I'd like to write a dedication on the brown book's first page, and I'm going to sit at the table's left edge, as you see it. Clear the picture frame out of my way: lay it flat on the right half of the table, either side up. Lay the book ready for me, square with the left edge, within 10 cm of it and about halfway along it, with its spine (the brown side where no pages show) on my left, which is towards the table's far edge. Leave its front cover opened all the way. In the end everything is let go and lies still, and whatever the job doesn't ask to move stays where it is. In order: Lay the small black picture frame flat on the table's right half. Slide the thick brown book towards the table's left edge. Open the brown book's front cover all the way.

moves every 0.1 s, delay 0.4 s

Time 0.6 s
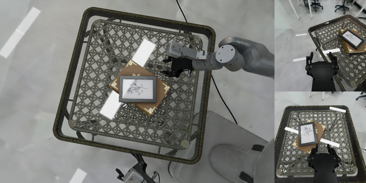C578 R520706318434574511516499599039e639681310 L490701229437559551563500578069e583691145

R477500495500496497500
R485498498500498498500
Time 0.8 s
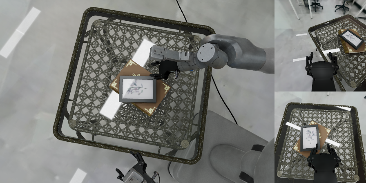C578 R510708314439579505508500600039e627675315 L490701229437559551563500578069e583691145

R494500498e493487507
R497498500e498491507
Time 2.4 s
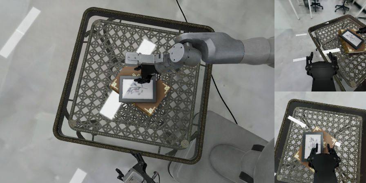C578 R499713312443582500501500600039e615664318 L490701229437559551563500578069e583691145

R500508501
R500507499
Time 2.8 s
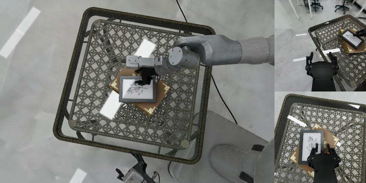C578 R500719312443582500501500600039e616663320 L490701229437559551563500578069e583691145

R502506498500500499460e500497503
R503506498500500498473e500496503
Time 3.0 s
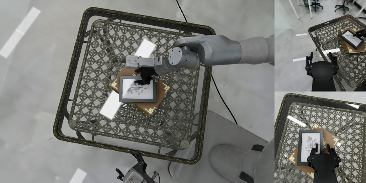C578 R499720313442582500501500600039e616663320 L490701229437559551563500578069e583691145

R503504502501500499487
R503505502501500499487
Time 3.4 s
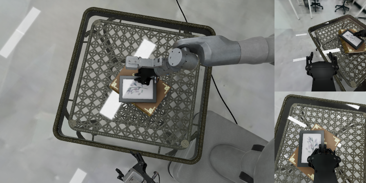C578 R499720312442581500501501600014e616662320 L490701229437559551563500578069e583691145

R503491501
R502479501
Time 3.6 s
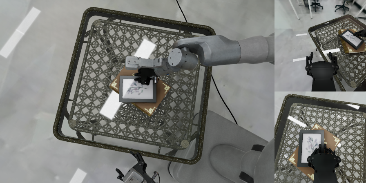C578 R499720312442581500501501600014e615662320 L490701229437559551563500578069e583691145

R499469500
R498478500
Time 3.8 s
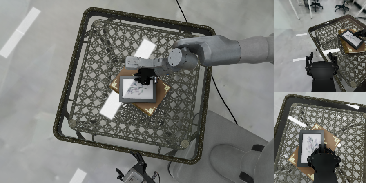C578 R499720312442581500501500600014e616662321 L490701229437559551563500578069e583691145

R498491499e499493504
Re499494504
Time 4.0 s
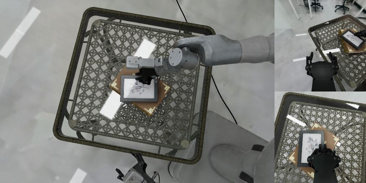C578 R500717312443582501501500600014e616661321 L490701229437559551563500578069e583691145

R499497501
R499498500
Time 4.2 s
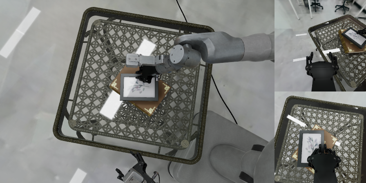C578 R500712312443582501501500600014e616660322 L490701229437559551563500578069e583691145

hold
hold
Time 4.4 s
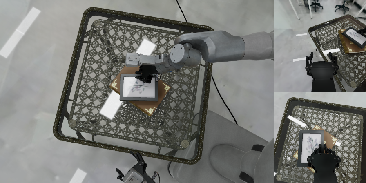C578 R500712312443582501501500600014e616659322 L490701229437559551563500578069e583691145

hold
hold
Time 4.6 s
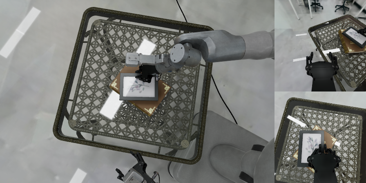C578 R500712313443582501501500600014e615659323 L490701229437559551563500578069e583691145

R506499512
R514499526
R518499537
R511499523
R511498521
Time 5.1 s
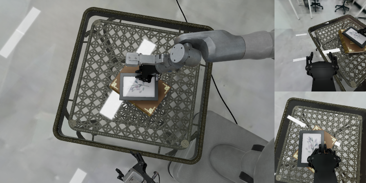C578 R500712313443582500500501600014e617658324 L490701229437559551563500578069e583691145

R514499525e514484515
R518499536e517481516
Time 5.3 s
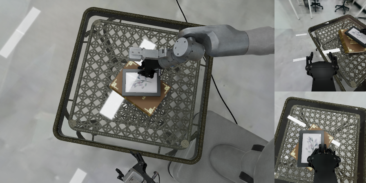C578 R504712321443582500501500600014e620657326 L490701229437559551563500578069e583691145

R511498524
R511499524
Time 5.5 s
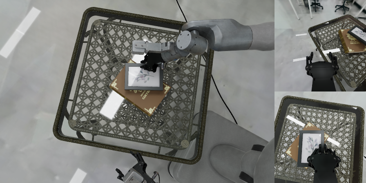C578 R506712323443582500500501600014e623655329 L490701229437559551563500578069e583691145

R514500527
R519500538
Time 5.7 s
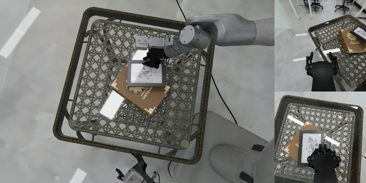C578 R509711331443582500501500600014e626652332 L490701229437559551563500578069e583691145

R511499523
R511499522
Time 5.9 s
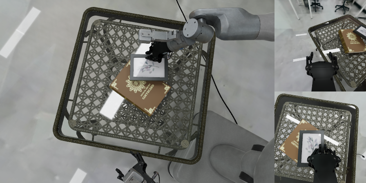C578 R510711333442582499500501600014e628650333 L490701229437559551563500578069e583691145

R514499526
R519500537
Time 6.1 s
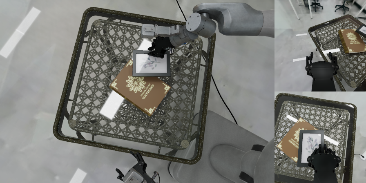C578 R514711340442582500500500600014e630648335 L490701229437559551563500578069e583691145

R512499523
R511506521
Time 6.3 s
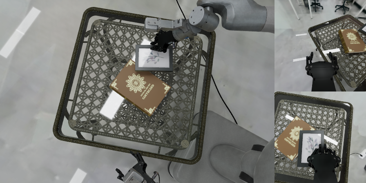C578 R515711343442582499500501600014e632647336 L490701229437559551563500578069e583691145

R512513524
R516516530
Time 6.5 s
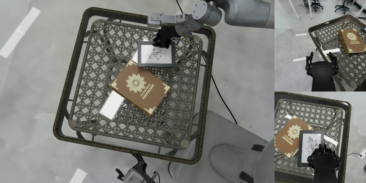C578 R519711351442582500500500600014e634646337 L490701229437559551563500578069e583691145

R510522518
R504527507
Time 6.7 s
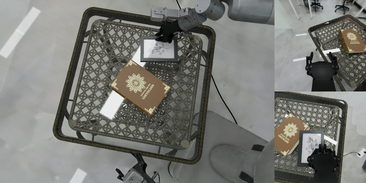C578 R520711353442581500500500600014e635645338 L490701229437559551563500578069e583691145

R502529498
R501518497
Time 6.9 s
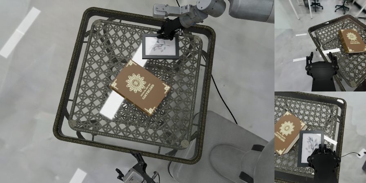C578 R523715360442582500500500600014e636645338 L490701229437559551563500578069e583691145

R501515498
R501514499
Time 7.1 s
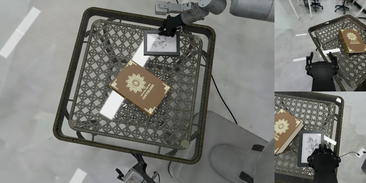C578 R524719362442581501501499600014e635646337 L490701229437559551563500578069e583691145

R502515498
R501511498
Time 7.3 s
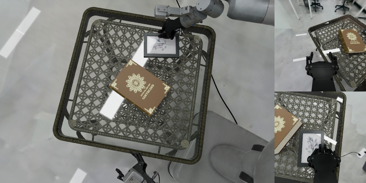C578 R524723362442582501501500600014e635647337 L490701229437559551563500578069e583691145

R500510498
R500510498
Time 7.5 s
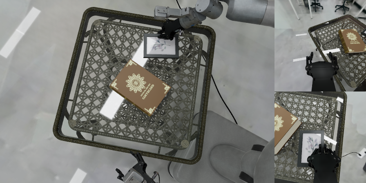C578 R524726362442582501501500600014e634648336 L490701229437559551563500578069e583691145

R501510498
R501507498
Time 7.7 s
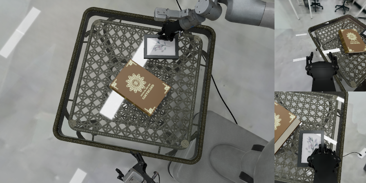C578 R524727362442582501501500600014e634649336 L490701229437559551563500578069e583691145

R501506498
R500507498
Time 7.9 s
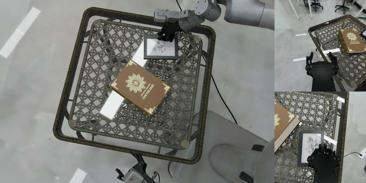C578 R524729362442582501501500600014e633649335 L490701229437559551563500578069e583691145

R501506498499500499516
R501504498499500499516
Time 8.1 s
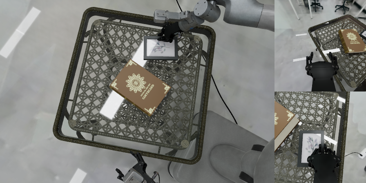C578 R524730362442582501501500600014e633650335 L490701229437559551563500578069e583691145

R500502499500500500513
R501503498
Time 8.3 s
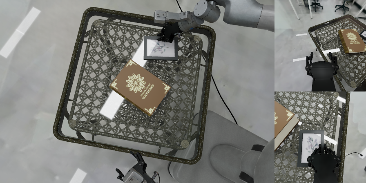C578 R524731362442582501501500600014e632650335 L490701229437559551563500578069e583691145

R501503498
R502503498
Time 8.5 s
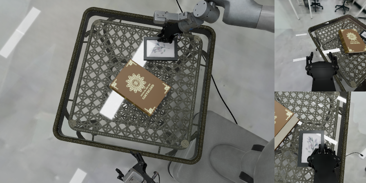C578 R524731362442582501501500600025e632650335 L490701229437559551563500578069e583691145

R502503498
R502503498
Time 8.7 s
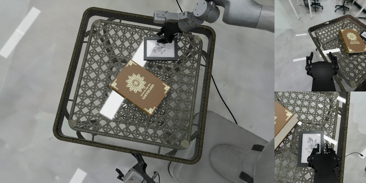C578 R524731362442581501501500600028e632650335 L490701229437559551563500578069e583691145

R502503499
R502503499
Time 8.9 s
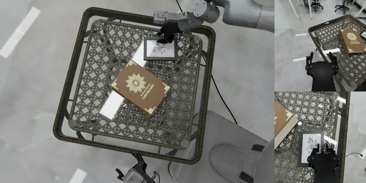C578 R524731362442581501501500600028e632650335 L490701229437559551563500578069e583691145

R502503499
R502503499
R502503499
R502503499
R502503499
R502503500
R502503500
R502503500
R502502500
R502502500
R502494499
R502486499
R493463498499503501471
R484442496498506503471
R462450483497510505482
R447468473496514505500
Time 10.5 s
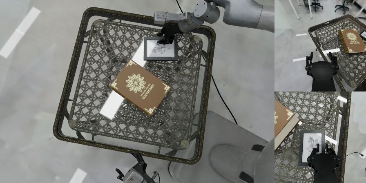C578 R526730361443582500501500600028e633649335 L490701229437559551563500578069e583691145

R437485459494514505500
R438493461494514505500
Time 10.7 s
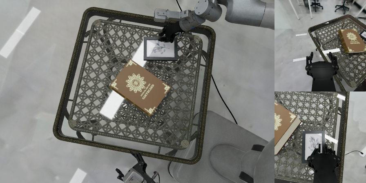C578 R523721360443582501506503600000e633648336 L490701229437559551563500578069e583691145

R443501463494513505500
R445504466494513505500
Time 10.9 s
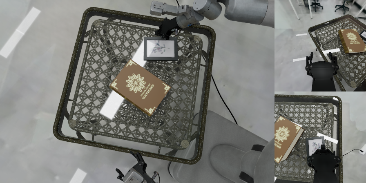C578 R514714356441581506517505598000e628649334 L490701229437559551563500578069e583691145

R457508472495511503500
R465507478496508503500
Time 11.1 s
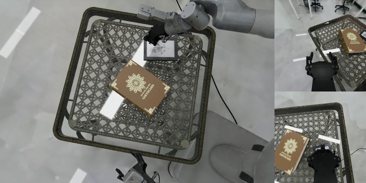C578 R502713348440579510527509596000e619653328 L490701229437559551563500578069e583691145

R477503488498505502500
R486500493499503502500
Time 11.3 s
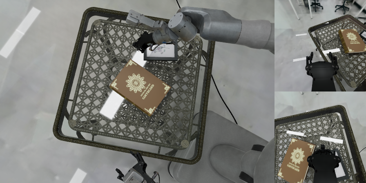C578 R491715342439578513536514592000e610655321 L490701229437559551563500578069e583691145

R492496498
R496496500
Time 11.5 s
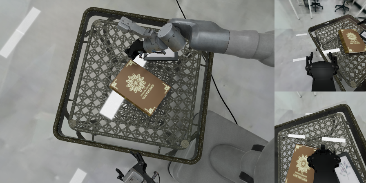C578 R485718337438577514542517589000e603655315 L490701229437559551563500578069e583691145

R498496501
R497496501
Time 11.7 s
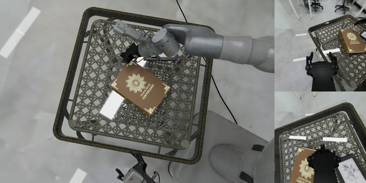C578 R482718335438577515543518588000e600655312 L490701229437559551563500578069e583691145

R497496501
R498496501
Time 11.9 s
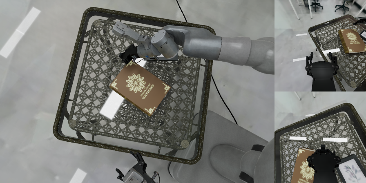C578 R482719335438577515544518588000e600655312 L490701229437559551563500578069e583691145

R497495501
R497495501
R498495501
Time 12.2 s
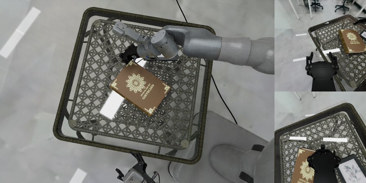C578 R482719335438577515544518588000e600655311 L490701229437559551563500578069e583691145

R497495501
R497496501
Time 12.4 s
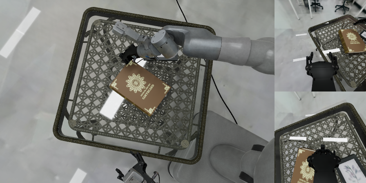C578 R482719335438577515544518588000e600655311 L490701229437559551563500578069e583691145

R498496502
R497495501
R497495501
R497506500
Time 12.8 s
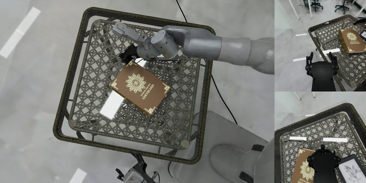C578 R482719335438577515544518588000e600655311 L490701229437559551563500578069e583691145

R497517499
R501521497
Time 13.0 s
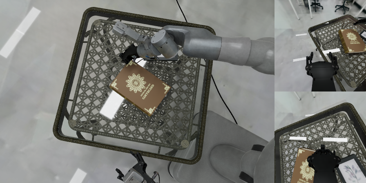C578 R482719335438577515544518588000e600655311 L490701229437559551563500578069e583691145

R503518496
R506510495
R508503493
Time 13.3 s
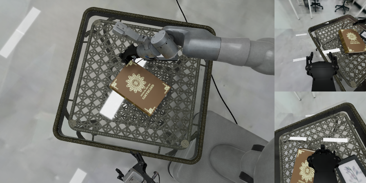C578 R481722335437576515544519588000e599656310 L490701229437559551563500578069e583691145

R510499494497502498500
R512499495495504496500
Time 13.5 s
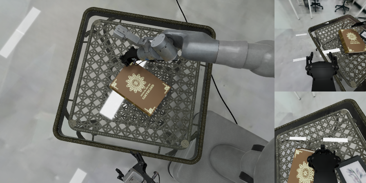C578 R482726335438577515544519588000e599657309 L490701229437559551563500578069e583691145

R513499495493505494500
R514500495492505494500
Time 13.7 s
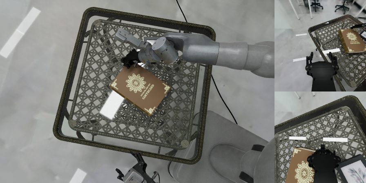C578 R484728333438577515544518588000e601659310 L490701229437559551563500578069e583691145

R515500494492504494500
R516500493492504494500
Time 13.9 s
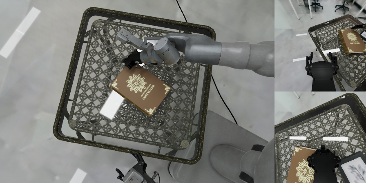C578 R486727332440579514547520586000e603660311 L490701229437559551563500578069e583691145

R517500493492504495500
R517500492493503496500
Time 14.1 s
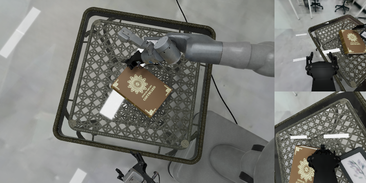C578 R489727331445582512551522583000e603660311 L490701229437559551563500578069e583691145

R518500492494502497500
R519501491494502497500
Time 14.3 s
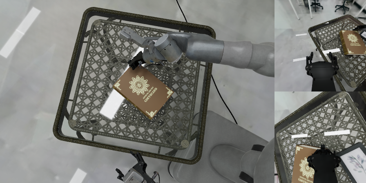C578 R493727330449585509555524580000e604661311 L490701229437559551563500578069e583691145

R519501490495501497500
R519501489496500498500
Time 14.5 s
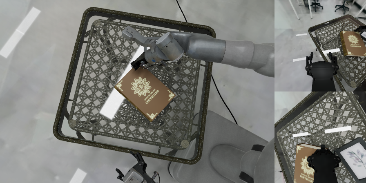C578 R496727328452587506558527577000e606662312 L490701229437559551563500578069e583691145

R520501488497500499500
R520501488497499500500
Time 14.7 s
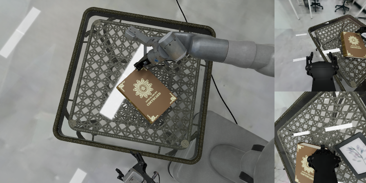C578 R500727327453588503559529575000e608664312 L490701229437559551563500578069e583691145

R519501487
R519501488499498500500
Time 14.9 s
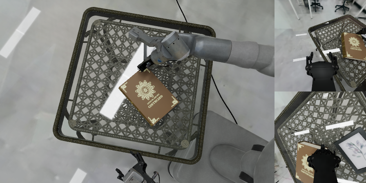C578 R503727324455589501560530574000e611667313 L490701229437559551563500578069e583691145

R518501486
R519501486500498501500
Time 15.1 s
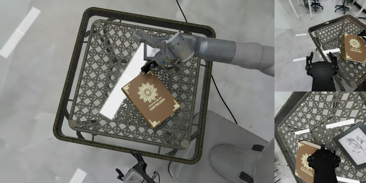C578 R507727322455589499560531574000e615669313 L490701229437559551563500578069e583691145

R518501485500498502500e523506506
R517500485499498502500e522504506
